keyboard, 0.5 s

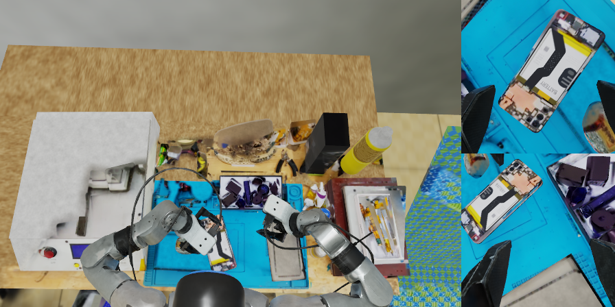R 94 932 147, -65 74 16, 43 19 88, 63. L -55 955 106, 52 83 -21, -62 19 -76, 82. Camera 1034, 0 94 34, 100 0 0

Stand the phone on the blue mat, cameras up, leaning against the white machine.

L> d14 f17 s5 i2 e19 j9
